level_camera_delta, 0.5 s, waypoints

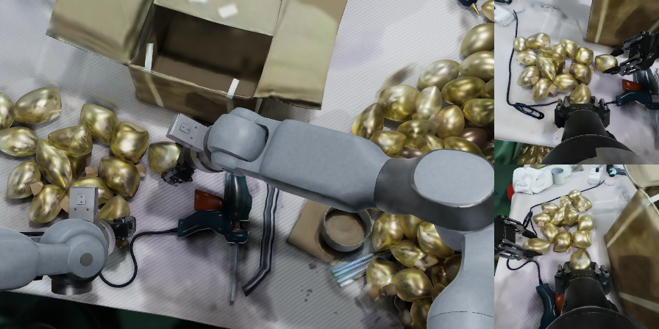R -149 1245 375, -46 87 17, 36 0 93, 60. L -250 1244 262, 0 93 37, 100 1 -2, 59. Camera 1270, 0 96 28, 100 0 0

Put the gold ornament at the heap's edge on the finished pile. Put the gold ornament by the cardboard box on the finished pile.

R496511500500500500460 L495509499501500500460
